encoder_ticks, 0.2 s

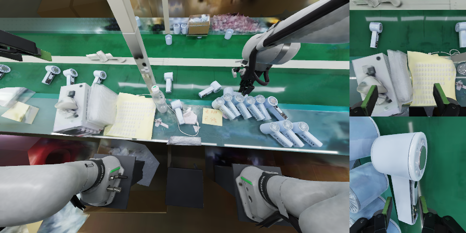R joints 19 34 -21 -113 15 121 -92, 507 -387 14, -37 3 -93, 92 -12 -37, 50. L joints 6 -62 7 -160 2 127 10, 352 451 389, 48 1 -88, 3 -100 0, 91. Camera 108 7 597, 35 5 -94, 7 -100 -3
2268,2429,1810,762,2221,3427,1002,50,2113,1347,2126,230,2068,3491,2166,91

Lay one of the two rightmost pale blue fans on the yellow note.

2261,2439,1820,753,2238,3452,992,50,2113,1347,2126,230,2068,3491,2166,91
